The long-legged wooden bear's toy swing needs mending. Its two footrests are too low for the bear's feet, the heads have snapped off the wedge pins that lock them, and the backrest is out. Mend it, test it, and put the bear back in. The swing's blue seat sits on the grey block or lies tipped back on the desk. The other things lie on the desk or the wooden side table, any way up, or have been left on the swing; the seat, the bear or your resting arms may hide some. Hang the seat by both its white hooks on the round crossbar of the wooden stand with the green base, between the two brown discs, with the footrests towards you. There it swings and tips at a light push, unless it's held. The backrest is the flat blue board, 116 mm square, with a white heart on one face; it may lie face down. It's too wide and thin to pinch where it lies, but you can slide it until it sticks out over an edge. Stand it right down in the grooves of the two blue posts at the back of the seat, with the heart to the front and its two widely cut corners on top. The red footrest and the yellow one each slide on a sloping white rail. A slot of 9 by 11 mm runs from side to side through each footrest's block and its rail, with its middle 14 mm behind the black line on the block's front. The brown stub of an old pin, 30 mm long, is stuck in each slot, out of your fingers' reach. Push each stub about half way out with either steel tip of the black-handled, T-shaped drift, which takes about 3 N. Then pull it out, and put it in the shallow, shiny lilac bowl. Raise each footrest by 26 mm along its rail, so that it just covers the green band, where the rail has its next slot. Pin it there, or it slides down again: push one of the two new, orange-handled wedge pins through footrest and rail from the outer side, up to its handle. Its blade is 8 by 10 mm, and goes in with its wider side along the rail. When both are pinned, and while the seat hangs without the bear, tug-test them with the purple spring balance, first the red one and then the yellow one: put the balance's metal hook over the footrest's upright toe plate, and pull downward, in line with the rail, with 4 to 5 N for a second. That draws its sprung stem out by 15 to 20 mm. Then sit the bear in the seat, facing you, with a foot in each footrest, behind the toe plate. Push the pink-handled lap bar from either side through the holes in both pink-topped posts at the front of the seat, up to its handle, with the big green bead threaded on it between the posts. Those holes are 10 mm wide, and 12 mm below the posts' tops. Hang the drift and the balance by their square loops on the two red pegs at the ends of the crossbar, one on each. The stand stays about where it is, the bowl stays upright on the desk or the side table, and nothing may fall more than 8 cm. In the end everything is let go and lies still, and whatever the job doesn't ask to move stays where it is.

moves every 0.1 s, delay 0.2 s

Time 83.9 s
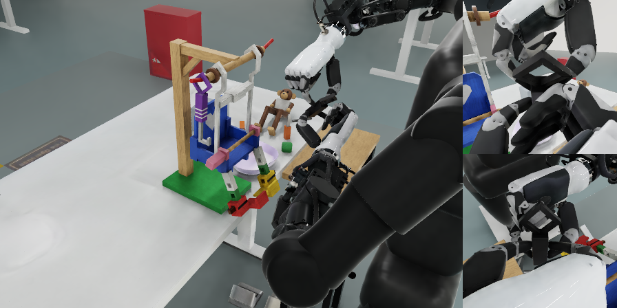C534 R549607461513588454413488453020e628558515 L545614463454496589588513546020e523609346

R501502500
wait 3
L499500500500500500527
L499500500500500500527
L499500500500500500518
R499498500 L499500500500500501505
R499498500
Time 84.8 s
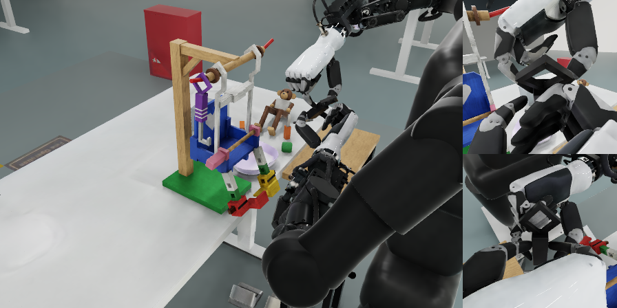C534 R550608461515587454413489452020e628558515 L545614463454496589588513546032e523609346

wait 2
L505500490
L510501481
L508505478499500503500
L502507480498499507500
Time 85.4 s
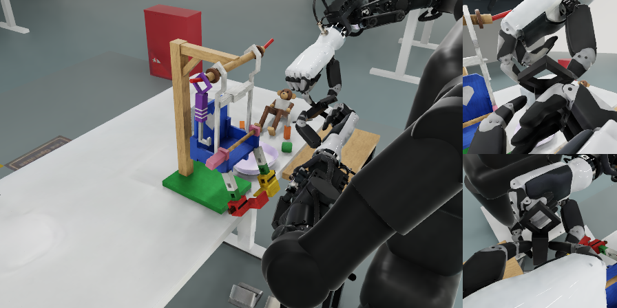C534 R550608460514587454413489452020e628558515 L547613460454495589588514546032e523609343

R498498505496504500490 L493509485498499513500
R496496510493508501490 L488511489498500518500
R493494520489514500490 L481513490498500524500
R490491526486518500490 L478515489497500528500
